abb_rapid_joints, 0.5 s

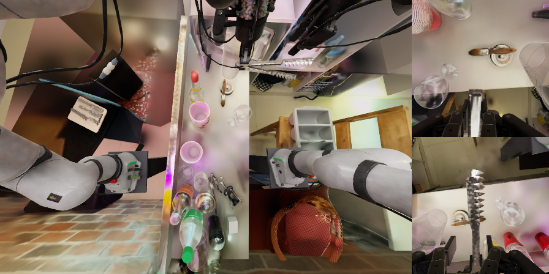R joints 6 -28 16 -125 15 101 119, 369 -253 613, -1 13 -99, -98 19 3, 46. L joints -29 28 -34 -81 8 113 -142, 387 -136 513, -3 -19 -98, 99 -16 0, 21. Camera 58 22 905, 13 -3 -99, -2 -100 3
T_ROB_R: MoveAbsJ [6.0,-27.5,16.4,-124.8,15.2,100.8,119.5], vmax, fine, tool0;
T_ROB_R: g_MoveTo 46.2;
T_ROB_L: MoveAbsJ [-29.0,27.8,-34.1,-81.1,8.0,113.2,-142.1], vmax, fine, tool0;
T_ROB_L: g_MoveTo 20.7;

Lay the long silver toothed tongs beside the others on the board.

T_ROB_R: MoveAbsJ [0.6,-33.3,4.8,-126.8,9.1,95.5,103.5], vmax, fine, tool0;
T_ROB_R: g_MoveTo 89.6;
T_ROB_L: MoveAbsJ [-18.1,19.5,-35.3,-87.2,2.3,110.6,-131.1], vmax, fine, tool0;
T_ROB_L: g_MoveTo 0.0;
